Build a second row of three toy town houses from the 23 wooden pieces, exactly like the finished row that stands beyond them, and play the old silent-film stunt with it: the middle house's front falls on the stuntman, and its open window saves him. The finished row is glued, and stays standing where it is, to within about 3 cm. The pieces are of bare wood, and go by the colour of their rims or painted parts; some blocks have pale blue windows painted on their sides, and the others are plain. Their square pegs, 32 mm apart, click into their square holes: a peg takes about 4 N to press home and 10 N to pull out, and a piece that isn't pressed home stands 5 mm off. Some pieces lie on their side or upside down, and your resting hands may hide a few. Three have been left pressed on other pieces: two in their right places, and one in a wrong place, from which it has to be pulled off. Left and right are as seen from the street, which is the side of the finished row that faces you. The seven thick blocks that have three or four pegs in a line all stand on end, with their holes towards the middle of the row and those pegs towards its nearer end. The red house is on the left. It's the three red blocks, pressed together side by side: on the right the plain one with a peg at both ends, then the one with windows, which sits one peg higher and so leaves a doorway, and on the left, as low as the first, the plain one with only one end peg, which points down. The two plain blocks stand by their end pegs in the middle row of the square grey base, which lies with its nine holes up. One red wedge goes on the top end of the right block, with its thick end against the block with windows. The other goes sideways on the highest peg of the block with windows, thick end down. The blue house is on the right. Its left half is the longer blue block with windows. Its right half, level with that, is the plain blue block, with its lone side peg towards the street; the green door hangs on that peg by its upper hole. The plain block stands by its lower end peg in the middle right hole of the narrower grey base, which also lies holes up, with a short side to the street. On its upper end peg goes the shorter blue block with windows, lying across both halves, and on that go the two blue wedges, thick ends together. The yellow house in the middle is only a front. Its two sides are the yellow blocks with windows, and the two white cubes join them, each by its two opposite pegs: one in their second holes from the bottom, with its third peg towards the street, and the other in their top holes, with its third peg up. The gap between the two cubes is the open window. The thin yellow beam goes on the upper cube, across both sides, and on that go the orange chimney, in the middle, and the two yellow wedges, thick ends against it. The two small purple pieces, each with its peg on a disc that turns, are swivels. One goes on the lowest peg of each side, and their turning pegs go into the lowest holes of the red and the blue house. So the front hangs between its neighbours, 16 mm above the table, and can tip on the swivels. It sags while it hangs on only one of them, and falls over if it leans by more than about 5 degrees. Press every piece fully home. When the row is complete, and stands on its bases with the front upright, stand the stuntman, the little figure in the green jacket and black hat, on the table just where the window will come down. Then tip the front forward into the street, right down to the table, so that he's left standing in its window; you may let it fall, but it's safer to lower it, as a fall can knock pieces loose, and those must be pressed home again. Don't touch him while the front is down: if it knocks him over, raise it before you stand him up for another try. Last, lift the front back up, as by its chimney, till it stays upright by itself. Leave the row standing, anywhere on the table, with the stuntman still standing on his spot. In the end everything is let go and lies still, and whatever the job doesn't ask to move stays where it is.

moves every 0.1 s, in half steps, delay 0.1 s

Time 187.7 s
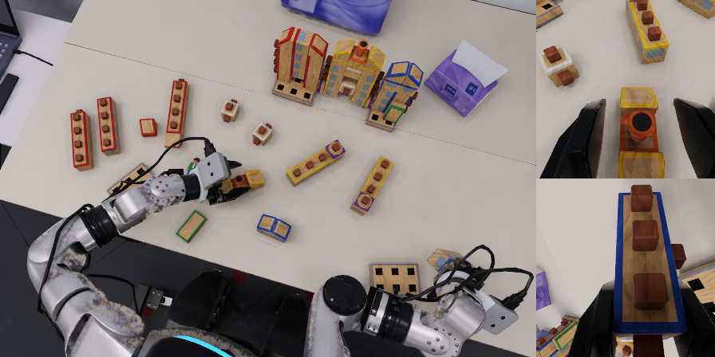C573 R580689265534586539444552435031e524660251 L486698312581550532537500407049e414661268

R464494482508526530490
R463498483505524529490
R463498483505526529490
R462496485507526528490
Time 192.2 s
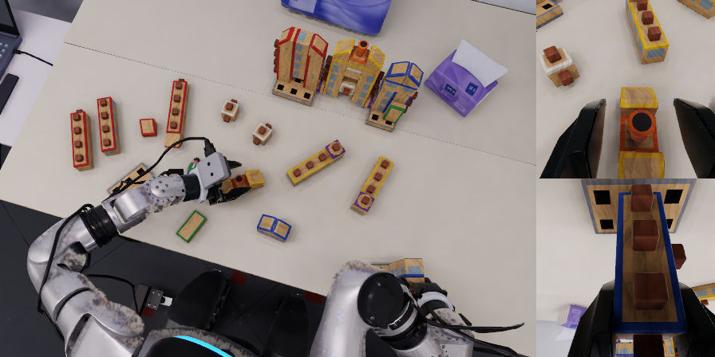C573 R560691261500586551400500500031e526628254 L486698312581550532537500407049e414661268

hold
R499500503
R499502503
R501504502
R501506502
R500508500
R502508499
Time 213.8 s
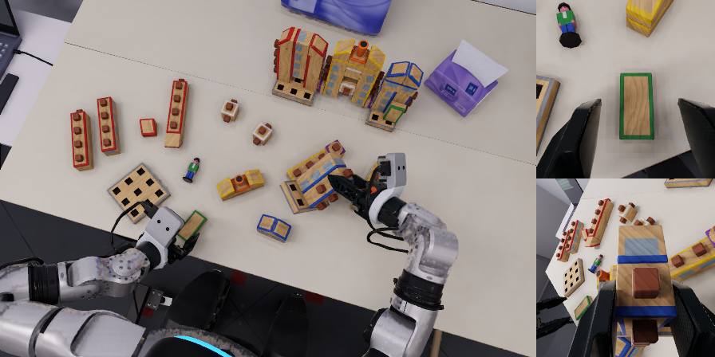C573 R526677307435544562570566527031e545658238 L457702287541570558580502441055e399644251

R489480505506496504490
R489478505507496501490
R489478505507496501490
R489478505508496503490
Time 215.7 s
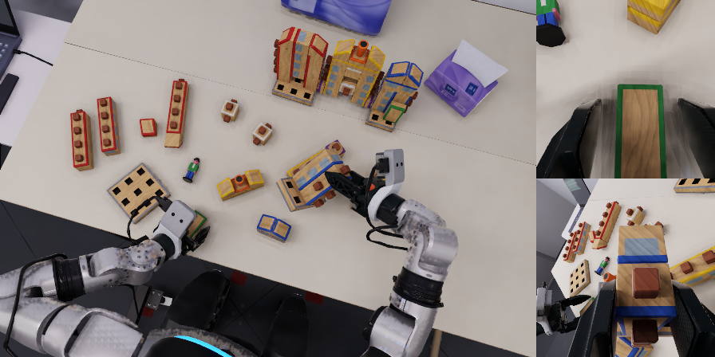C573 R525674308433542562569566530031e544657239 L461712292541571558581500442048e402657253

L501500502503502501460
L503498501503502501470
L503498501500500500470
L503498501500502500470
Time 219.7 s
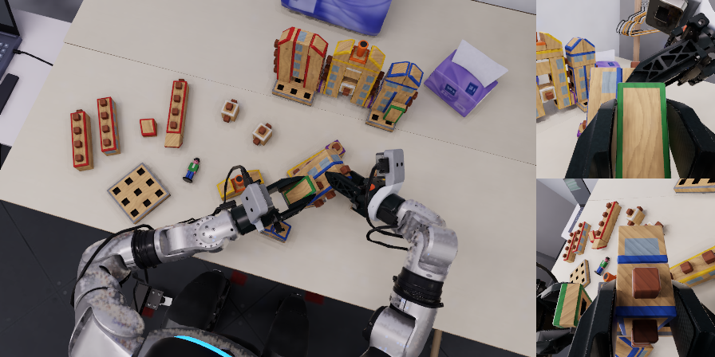C573 R525674308433542562569566530031e544657239 L516670299589495545544496410031e428675267

L504486498
L502490499
L500492500
L500494500
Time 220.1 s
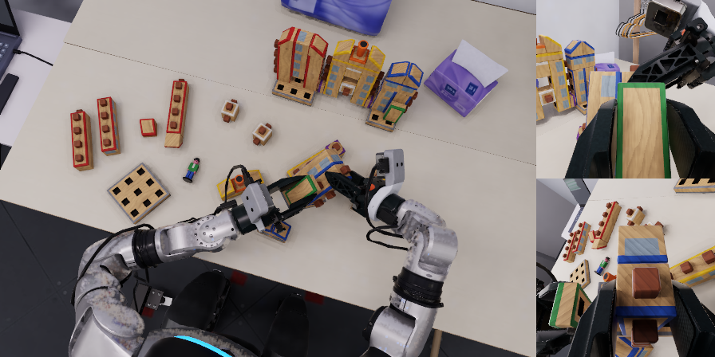C573 R525674308433542562569566530031e544657239 L516669299590494544544496410031e429675268

L500496500
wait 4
L503504501
L506510504
L509516505
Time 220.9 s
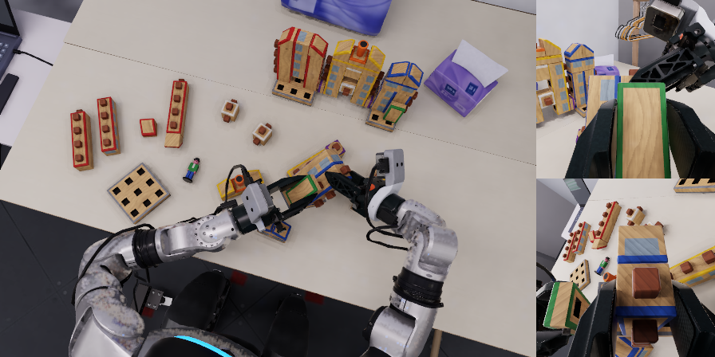C573 R525674308433542562569566530031e544657239 L517668299590493544544496410031e429676268

L507522505
L507520505
L504518505
L504518503
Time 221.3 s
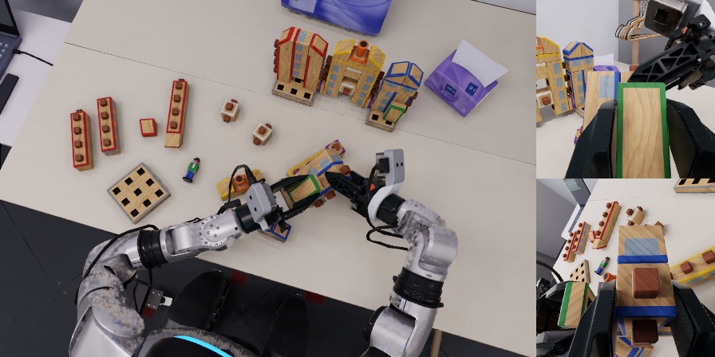C573 R525674308433542562569566530031e544657239 L518670300590492544544496410031e430676267

L501516502
L503516501
L503516501
L503516501
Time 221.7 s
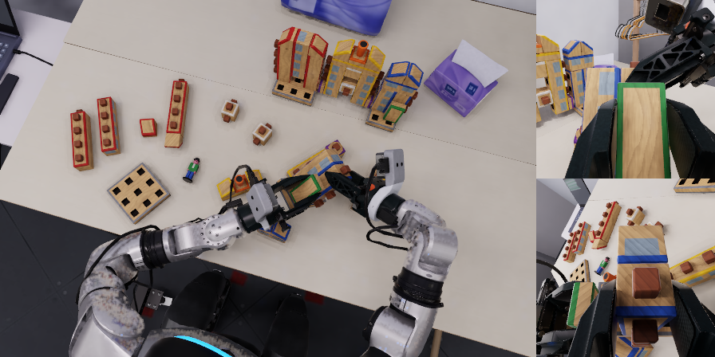C573 R525674308433542562569566530031e544657239 L519672300590492544544497410031e431677267

L501516502
L503516501
R498500501 L503514501497500504490
R497500499 L503514501
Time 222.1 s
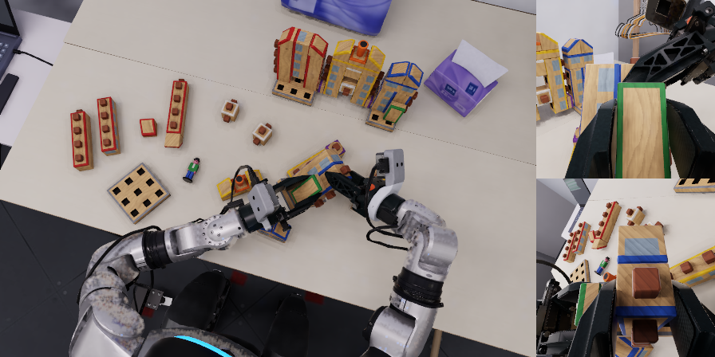C573 R525674308433542562569566530031e544657239 L519673300589492544544497410031e432677267

R497500499 L503512501
L503512501
R498496501 L502510499
R496498502 L500510500
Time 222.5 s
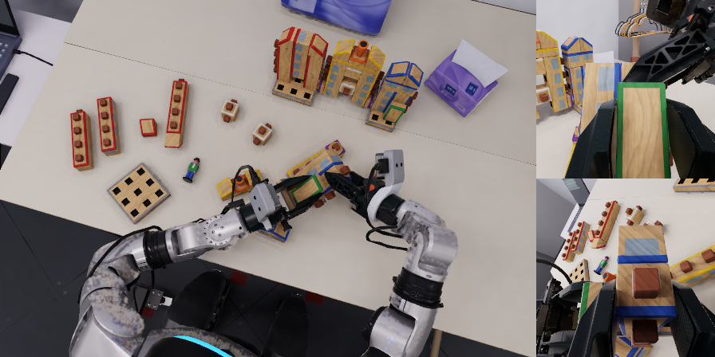C573 R525674308433542562569566530031e544657239 L519673300590493544544496410031e432677267

L500508500
L500508500
L500508500
L500508500
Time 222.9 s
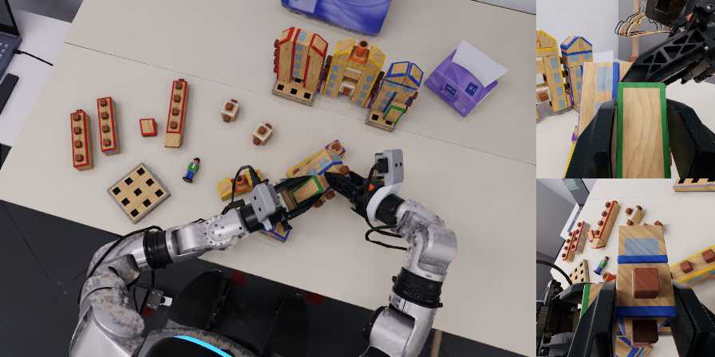C573 R525674308434542562569566529031e544657239 L519673300590493544544496410031e432677267

L500506500
R498496501 L500504500
R497496499
R497496499
R498496501
R497496499
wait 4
R500498500 L497498499
R503500501 L495494498
L492490497
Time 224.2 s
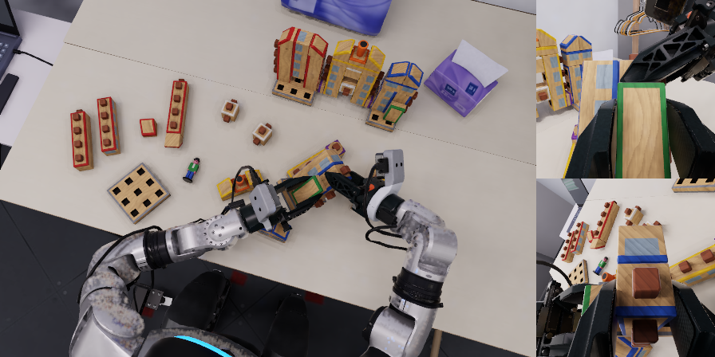C573 R525674308434542562569566529031e544657239 L519674300590494544543497410031e432677267

L490486498
R511508504500506496490 L495486498
R513510505499506494490 L497490499
R511508504500506496490 L498494501
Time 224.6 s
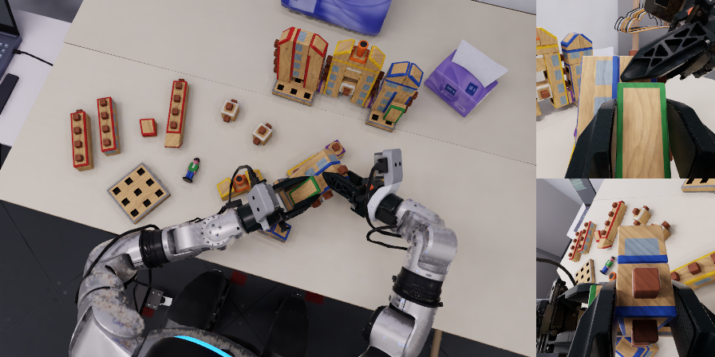C573 R524673307431540561567567531031e544657239 L518673300590496544544497410031e431676267

R510506502 L500496500
R507504501 L501498502
R504504500 L503500501
R504502498 L503500501
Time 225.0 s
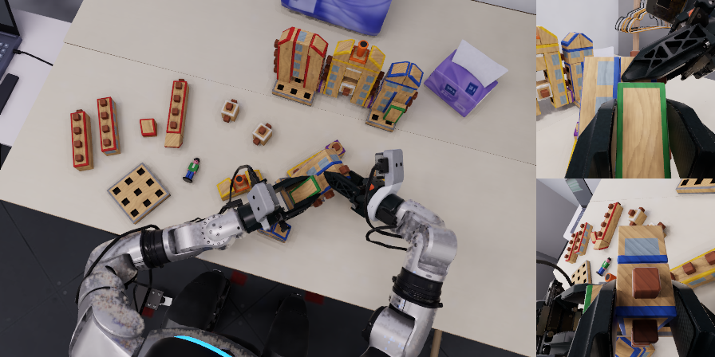C573 R524674308433541562568567530031e544657239 L519674300590495544544496410031e431677267

R502500499 L502500499
R499498498 L502500499
R497498499500498500490 L503502501
R496498500
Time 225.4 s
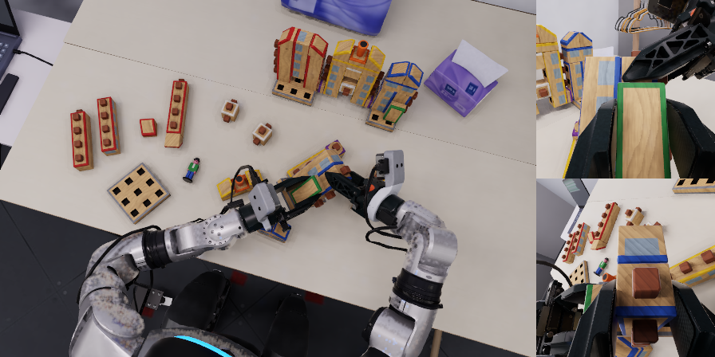C573 R525674308434542562569566529031e544657239 L519674300590495544544496410031e432677267

R496498500
R494496501
R496496500
hold
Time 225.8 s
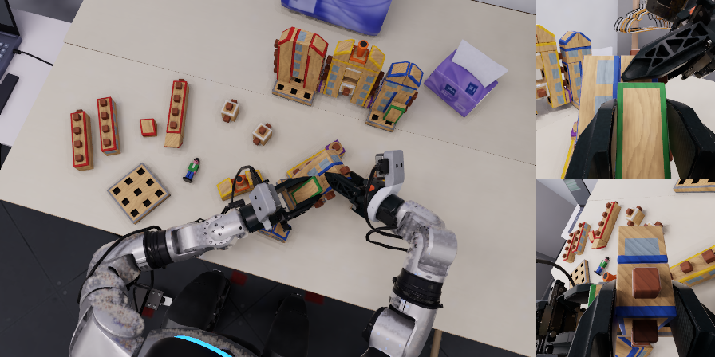C573 R525674308433542562569566530031e544657239 L519675300590494543543496410031e432677267

hold
R496498500499498503490 L500504500
R491496500500496504490 L503510501498500501490
R488496499500496504490 L505516502
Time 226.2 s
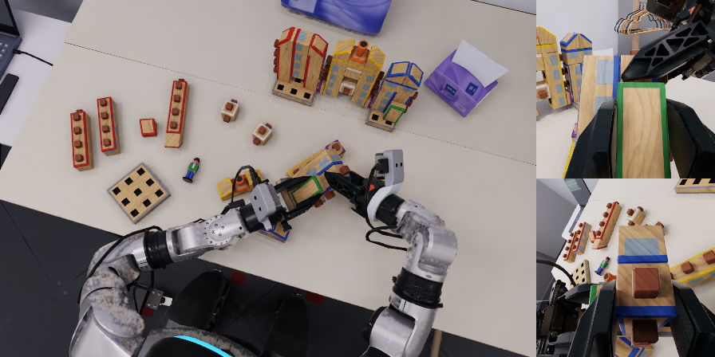C573 R524674308433541562569566530031e544657239 L519674300590493544544496410031e432678267

R488496499 L504520500498502505490
R483492497503494505490 L504522500499502507490
R480488496502492508490 L504524500497502508490
R480488496504492509490 L504524500497500508490
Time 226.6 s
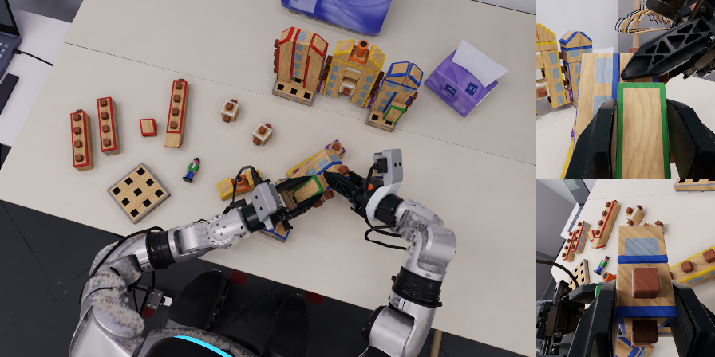C573 R524674308433542561569566530031e544657239 L520676301590493544544496410031e433678267

R479486497504492509490 L502524499497500508490
R476484496504492509490 L502526499495500509490
R471480496503490512490 L501528497495502509490
R469480495504488513490 L501532497495502512490
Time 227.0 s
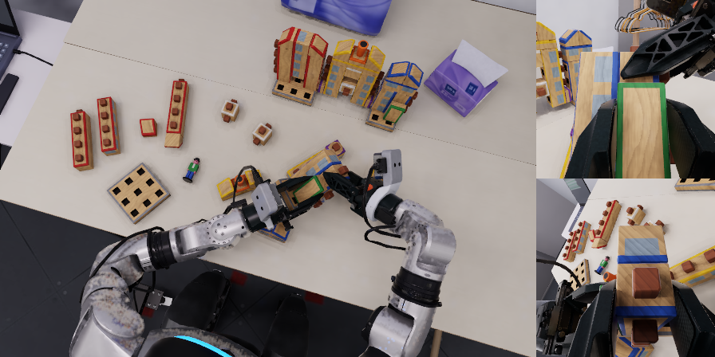C573 R524675308433542561569566530031e544657239 L520676301590493544544496410031e433678267

R464478495504486513490 L501534497495502512490
R462476494505486515490 L501536497493502512490
R459472493505484515490 L500538496493500512490
R500500500500500500490 L500500500500500500490
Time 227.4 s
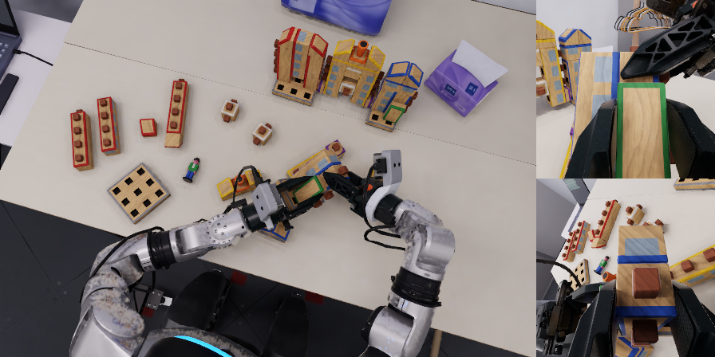C573 R524675308433542561569567529031e544657239 L520677301590494544543496410031e433678267

L500500500
R494498501 L502504499
R493498499 L500506500
R493496499 L500508500
R491496500 L500508500
R493498499 L500508500499500503519
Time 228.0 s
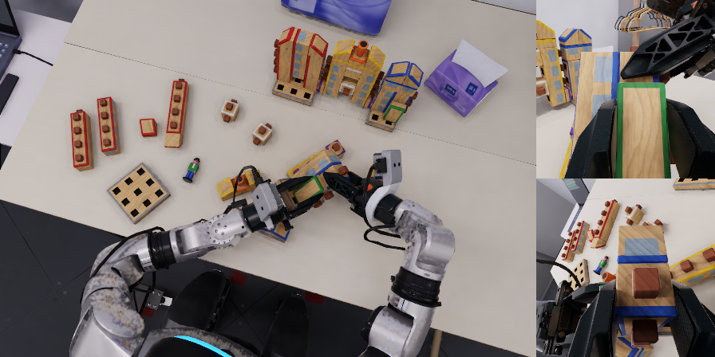C573 R524675308433542561569566529031e544657239 L520677301590494544544496410031e433678266

R493496499 L500506500499500503519
R493498499 L499504498499500503515
R494498496
R495498498
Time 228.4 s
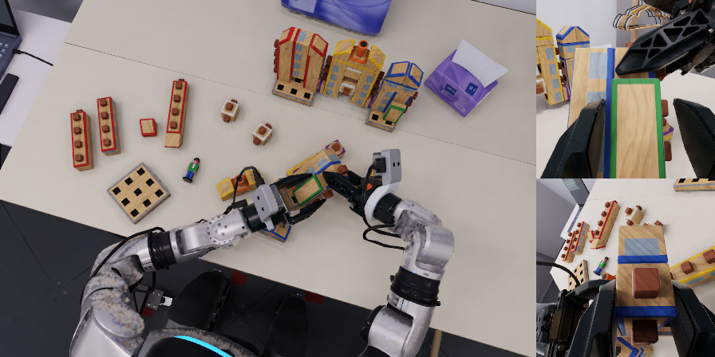C573 R524675308433542562569566529031e544657240 L520677300590495543543496410048e433678266

R496500497
R496500497
R496500497 L488502497
R496500497 L476504492
L453506481
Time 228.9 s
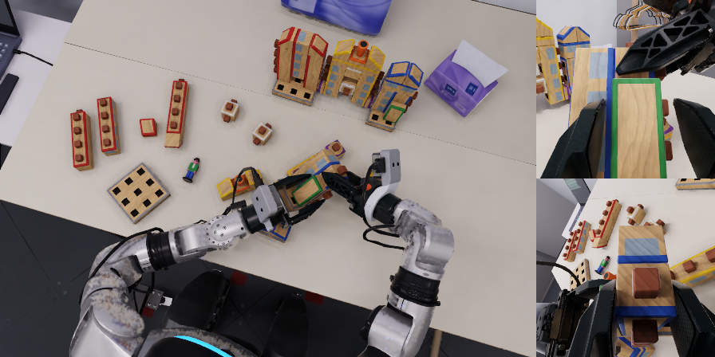C573 R523675308432542560568567530031e544657240 L519678300590495543543496410048e432678266

R504498503 L437504471
R510496506 L441500471
R528488502505510491490 L446496486
R543482497503516488490 L445496502
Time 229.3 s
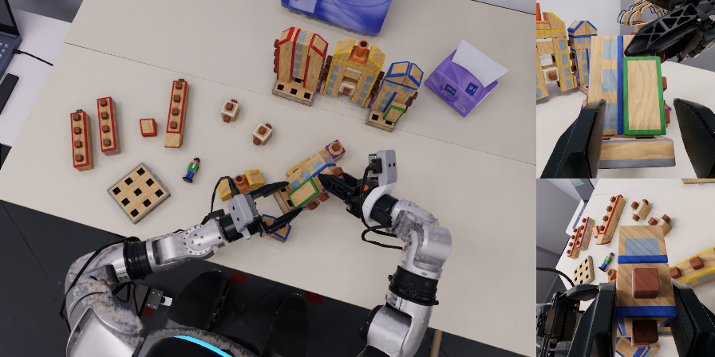C573 R523675307432541560567567530031e544658239 L509679297589497545545496411049e422676262

R556478486500520482490 L446486517499502494500
R570488479494526478490 L450476529500500491500
R565494479493524481490 L462476527502502490500
R563492478494522483490 L477480518503502492500
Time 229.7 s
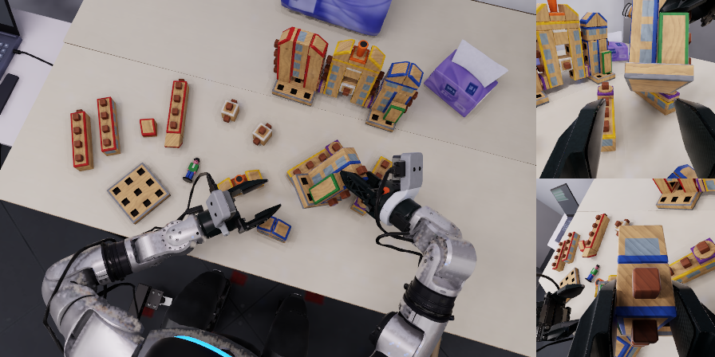C573 R532668306443544569576560525031e547656236 L499681299590499544544497410049e416672260

R571492476493524481490 L493480508503500492500
R579492475492526479490e527476469 L497482504501500493500
R582496476492526479490e528474466 L498484501501500493500
R580498477493524481490 L498486501501500493500
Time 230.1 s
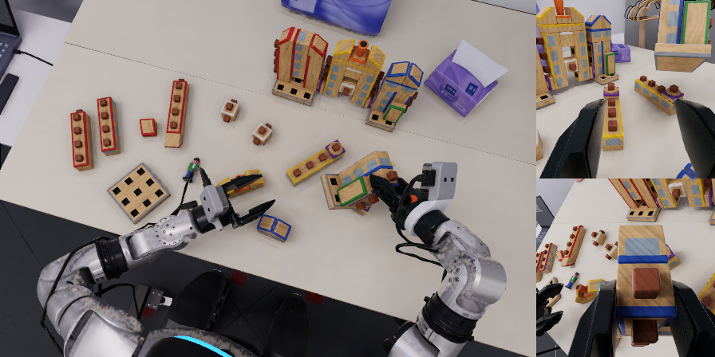C573 R545663302458549576585551514031e551653232 L498680301590498544544496410049e414671260

R576502478493524481490 L498484501502500495500
R584510477492528479490 L500488500
R591518476494530478490 L502492499
R596522473493530477490 L502494499
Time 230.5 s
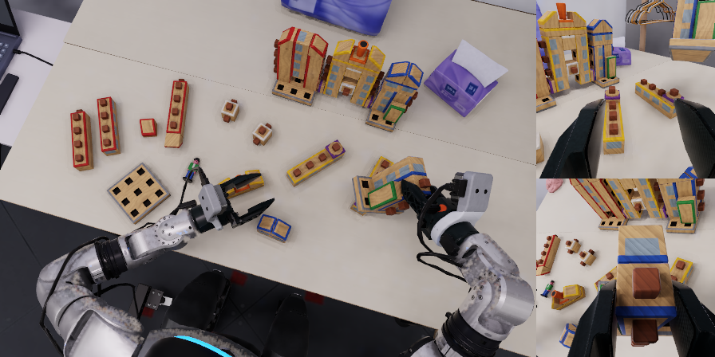C573 R557660299472552580590542504031e554650227 L497679301590496544544496410049e414671260

R596532473493530477490
R594540474493530477490
R593550472492530479490
R593552472492532479490
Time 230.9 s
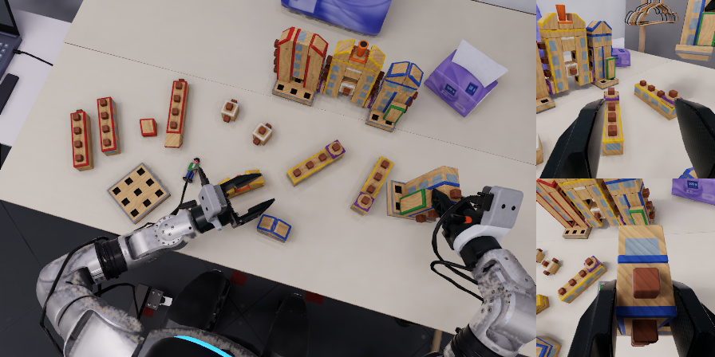C573 R571663295489554583594532491031e556650223 L498679301590496544544496410049e414671260

R592554470493532477490
R592556470493532477490
R591556471493532477490
R591556471493534477490
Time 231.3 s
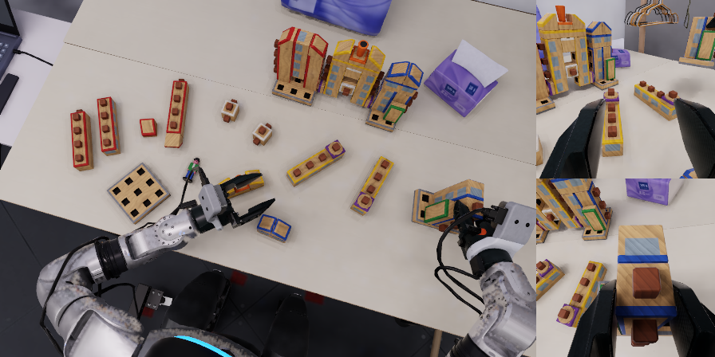C573 R583671292507555583595522477031e556654219 L498678301590496544544496410049e414671260

R587560469493532477490
R586560467493534477490
R588560466492534475490
R567548469491526482490
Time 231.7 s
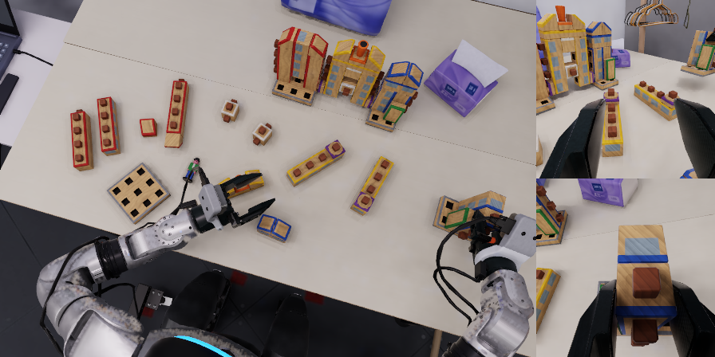C573 R595679289525553581592512463031e555658217 L498678301590496544544496410049e414671260

R551548473490522485490
R537554475489518487490
R527554478490514489490
R523544480488510490490
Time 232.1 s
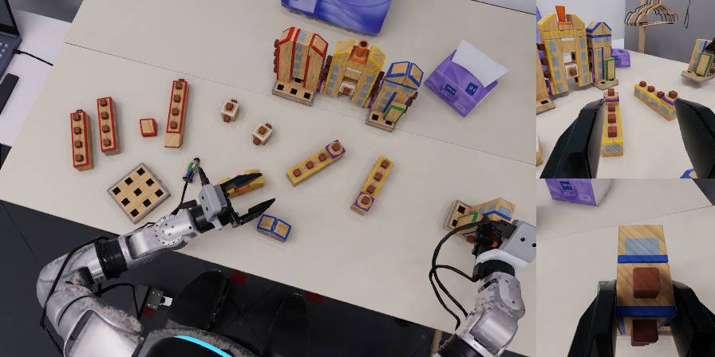C573 R601685288535551579589508455031e553661218 L498678301590496544544496410049e414671260

R517536480489508492490
R515534481488508495490
R514528482490506494490
R515528481488506495490
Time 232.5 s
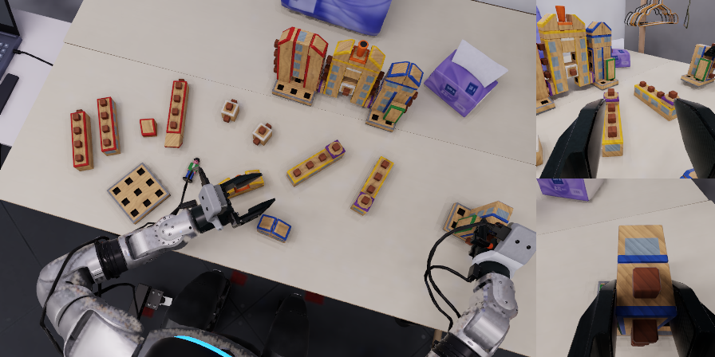C573 R602689287538550578588506453031e552662218 L498678301590496544544496410049e414671260

R514522482490506494519
R512520483489506496519
R510518484491504495515
R510524480488506497500
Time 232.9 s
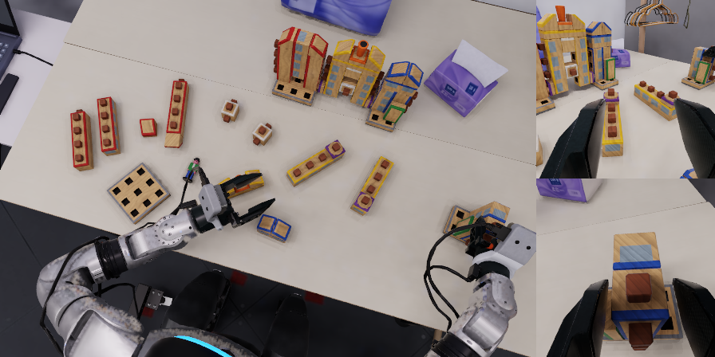C573 R603689287538549578588505453047e552662218 L498678301590496544544496410049e414671260

R510524480488506497500
R509520482490504498500
R505514488493502499500
R499498485
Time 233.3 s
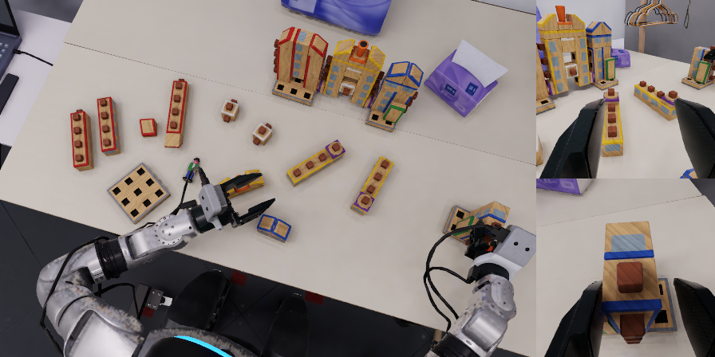C573 R603691286540552576588503452048e552663218 L498678301590496544544496410049e414671260

R495486480
R490476480
R487472486
R488472490
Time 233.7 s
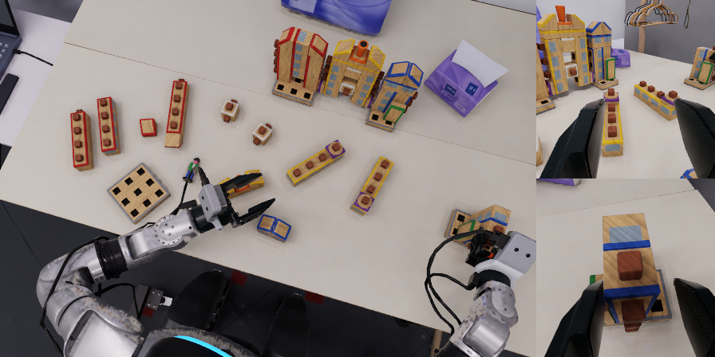C573 R603690282541554574587500451048e553663215 L498678301590496544544496410049e414671260

R490476494
R493478495
R492482493
R492482493
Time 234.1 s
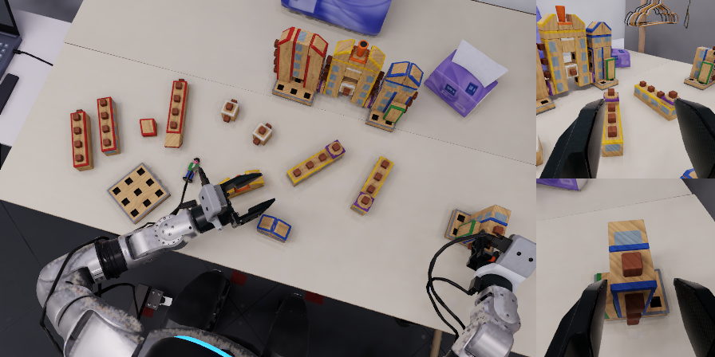C573 R602686280541553574587500451048e553663212 L498678301590496544544496410049e414671260

R493484495
R496488497
R497494499
R500494500
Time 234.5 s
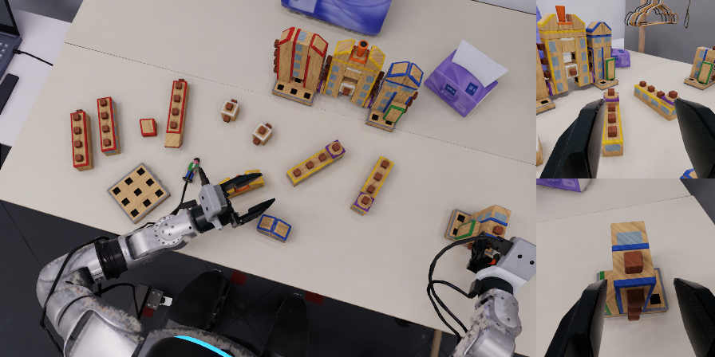C573 R601685279541553574587501451048e553663210 L498678301590496544544496410049e414671260

R500494500
hold
hold
hold
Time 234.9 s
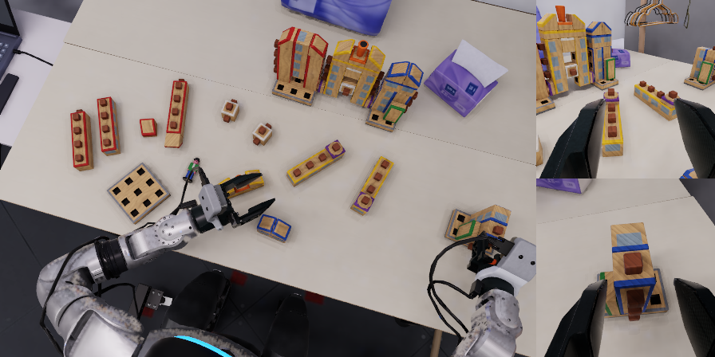C573 R601684279541553574587501451048e553663210 L498678301590496544544496410049e414671260

hold
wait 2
R483486493502490499500
R464472486504480498500
R438464492506466499507
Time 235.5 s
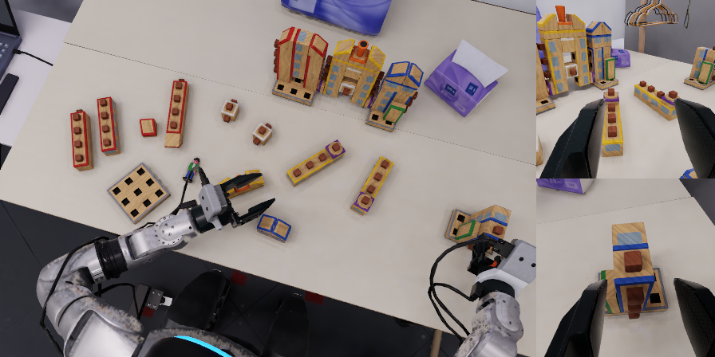C573 R600683278539553575589501454048e553662209 L498678301590496544544496410049e414671260

R422460505510458502507
R444472508507470501500
R444474508508472503500
R435474507508468503500
